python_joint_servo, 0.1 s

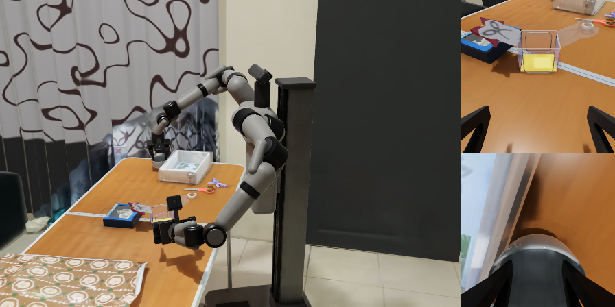R joints -55 85 -64 -114 -4 15 -66, 410 -354 46, -2 0 -100, 100 4 -2, 45. L joints -27 87 -55 -85 67 -45 -81, 393 323 75, 15 -94 -31, -99 -16 0, 88. Torso joints 509. Base. Camera 439 1741 838, -15 -93 -34, -99 16 0
right.servo_j([-0.959, 1.490, -1.118, -1.989, -0.061, 0.268, -1.144])
right.gripper.move(0.045)
left.servo_j([-0.471, 1.520, -0.953, -1.479, 1.177, -0.778, -1.408])
left.gripper.move(0.088)
torso.move(0.509)
base.move(0.000, 0.000, 0.000)

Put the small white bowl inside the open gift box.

right.servo_j([-0.999, 1.510, -1.097, -1.999, -0.040, 0.259, -1.185])
right.gripper.move(0.055)
left.gripper.move(0.090)
